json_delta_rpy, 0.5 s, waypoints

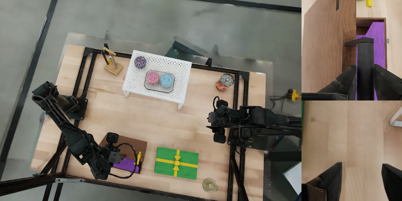R -1 -244 218, 0 46 -89, 100 0 0, 33. L -220 141 205, -4 -46 -89, -100 7 1, 13. Camera -198 -5 1147, 27 4 -96, 16 -99 0

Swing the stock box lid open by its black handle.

{"right": {"position": {"x": -0.1, "y": 0.0, "z": -0.3}}, "left": {"position": {"x": 80.3, "y": -4.3, "z": 24.9}, "rotation": {"roll": -0.5, "pitch": -0.6, "yaw": 0.0}, "grip": 0.00}}
